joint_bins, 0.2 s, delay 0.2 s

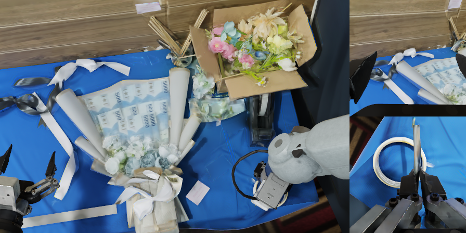R joints 71 59 -131 128 25 -14 -31, 290 -198 72, 0 0 -100, 67 75 0, 7. L joints 102 -55 -71 -134 -48 27 17, 422 323 278, 92 -28 -26, -29 -96 0, 92. Camera 125 65 1182, 33 -6 -94, -17 -99 0

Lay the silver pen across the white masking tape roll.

121 128 125 125 124 127 133 0 128 128 128 128 128 128 128 255
